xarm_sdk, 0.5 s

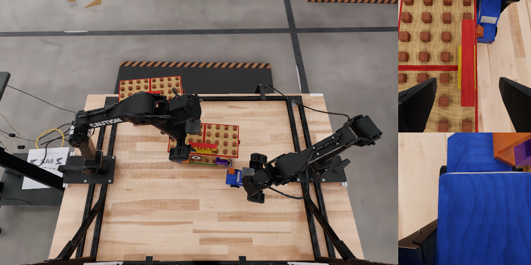R -69 -172 112, 14 37 -92, 98 -15 9, 56. L 8 34 318, -4 -50 -86, -100 9 -1, 56. Camera -296 6 1050, 42 1 -91, 0 -100 -1
right.set_servo_cartesian([-69.5, -172.1, 111.7, 174.3, -22.9, 83.4])
right.set_gripper_position(597)
left.set_servo_cartesian([8.3, 34.3, 317.7, -179.5, -30.4, -95.4])
left.set_gripper_position(592)

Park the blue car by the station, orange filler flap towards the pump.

right.set_servo_cartesian([-103.5, -58.6, 65.0, 180.1, -29.3, 84.2])
right.set_gripper_position(445)
left.set_gripper_position(599)
